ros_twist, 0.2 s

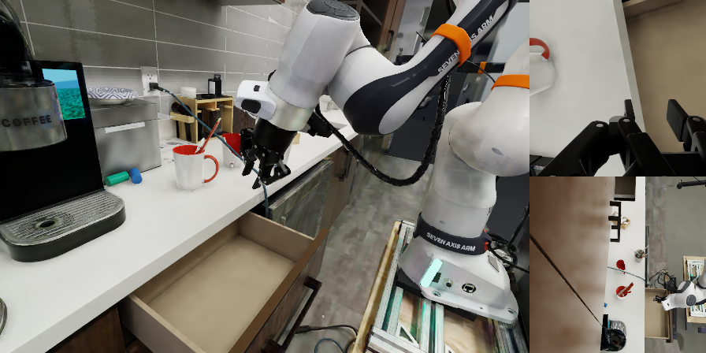R 383 199 323, 42 -16 -89, -88 18 -45, 36. Camera 91 629 554, 47 -78 -40, -83 -55 9

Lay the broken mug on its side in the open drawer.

twist: {linear: {x: 0.052, y: -0.068, z: 0.027}, angular: {x: 0.12, y: 0.05, z: 0.02}}
gripper: {position: 0.036}
